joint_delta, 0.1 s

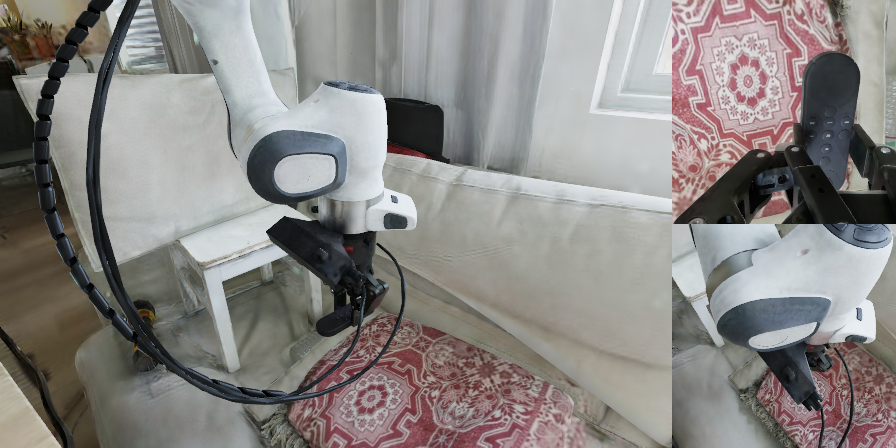R joints -15 49 -1 -117 17 164 -20, 519 -146 264, -2 8 -100, 22 97 8, 37. Camera 149 -442 668, 69 57 -46, 60 -79 -8

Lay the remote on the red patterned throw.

R445527513530494516442463
